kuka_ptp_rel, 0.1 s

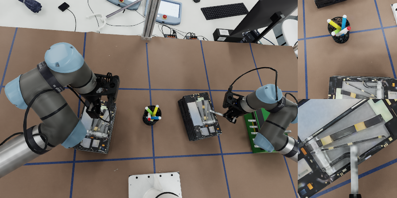R joints 42 -88 118 -84 117 -8, 389 -388 129, 0 -1 -100, 91 -41 1, 8. L joints -49 -110 -126 -83 -132 39, 398 242 290, -5 -25 -97, -98 19 0, 88. Camera 149 195 980, 36 -18 -92, -7 -98 17

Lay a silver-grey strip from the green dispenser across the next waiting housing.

R: PTP_REL {A1 -0.82, A2 0.63, A3 0.18, A4 -0.52, A5 -0.47, A6 -3.95}
R: GRIP(0.0)
